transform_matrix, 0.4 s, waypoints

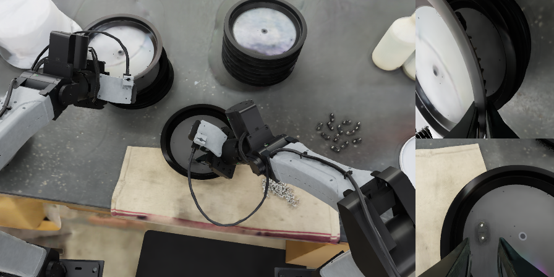R 282 -20 71, 20 66 -72, 96 -27 2, 28. L 425 216 155, 62 -12 -78, -77 7 -63, 10. Camera -33 -28 840, 42 0 -91, 4 -100 2
right matrix: 0.182 0.963 0.197 0.282 0.702 -0.268 0.660 -0.020 0.689 0.018 -0.725 0.071; gripper: 0.028
left matrix: -0.134 -0.774 0.619 0.425 -0.990 0.072 -0.124 0.216 0.052 -0.629 -0.776 0.155; gripper: 0.010

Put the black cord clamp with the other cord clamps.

right matrix: 0.199 0.963 0.182 0.287 0.721 -0.270 0.638 0.000 0.663 0.004 -0.748 0.023; gripper: 0.027
left matrix: -0.134 -0.773 0.619 0.424 -0.990 0.073 -0.123 0.217 0.050 -0.630 -0.775 0.156; gripper: 0.000
